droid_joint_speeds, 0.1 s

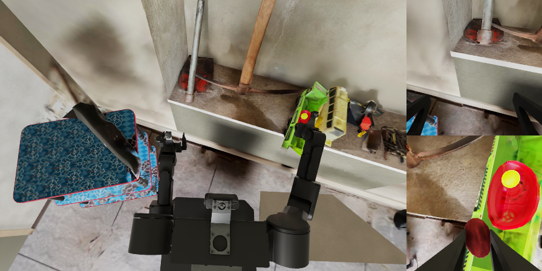R joints -22 28 -11 -86 -33 0 74, 510 -432 163, 64 3 -77, -15 -97 -16, 28. L joints -1 -4 1 112 6 0 -43, 449 210 160, 93 -5 -36, -4 -100 4, 99. Camera 46 52 1170, 37 1 -93, 3 -100 1

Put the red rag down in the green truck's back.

[0.04, 0.00, -0.04, -0.06, 0.04, -0.15, 0.15, 0.78, 0.00, 0.00, 0.00, 0.00, 0.00, 0.00, 0.00, 0.01]
